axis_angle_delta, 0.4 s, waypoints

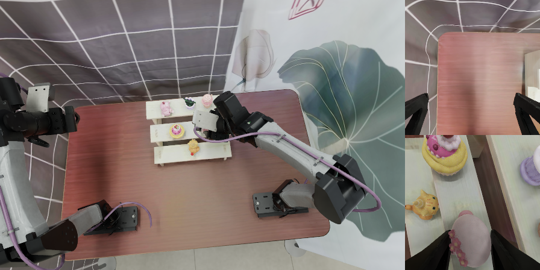R 270 -69 151, 33 51 -80, 94 -24 23, 40. L 273 354 309, 46 -1 -89, 1 -100 1, 90. Camera -31 -33 941, 32 -2 -95, -10 -100 -1

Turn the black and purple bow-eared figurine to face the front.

right position: -0.1 -0.1 -0.2; rotation: -0.92 0.38 -0.11 0.6; gripper: 5.4
left position: 0.0 0.0 0.0
